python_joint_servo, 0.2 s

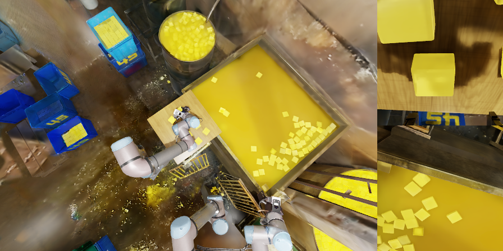R joints 44 -127 110 -94 -69 -40, 375 -409 1071, 49 0 -87, 2 100 1, 88. L joints 65 -81 112 -113 -50 -103, 555 426 810, 17 63 -76, -97 26 0, 66. Camera 323 160 2077, 13 9 -99, 57 -82 0
right.servo_j([0.770, -2.215, 1.924, -1.645, -1.212, -0.698])
right.gripper.move(0.088)
left.servo_j([1.133, -1.408, 1.962, -1.972, -0.877, -1.795])
left.gripper.move(0.066)

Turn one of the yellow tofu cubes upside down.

left.servo_j([1.129, -1.355, 1.971, -2.019, -0.830, -1.799])
